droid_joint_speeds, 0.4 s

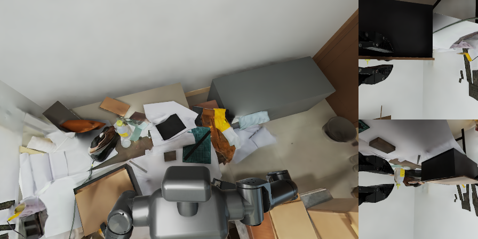R joints -24 -59 107 -112 66 22 -33, 160 -12 206, 41 90 -16, 6 15 99, 22. L joints 56 19 -8 -62 149 2 -90, -81 488 158, 79 62 0, 0 0 100, 29. Camera 28 21 1394, 41 -2 -91, -6 -100 -1

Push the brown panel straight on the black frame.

[-0.01, -0.04, -0.01, -0.01, -0.04, -0.03, -0.03, 0.79, 0.00, 0.00, 0.00, 0.00, 0.00, 0.00, 0.00, 0.72]
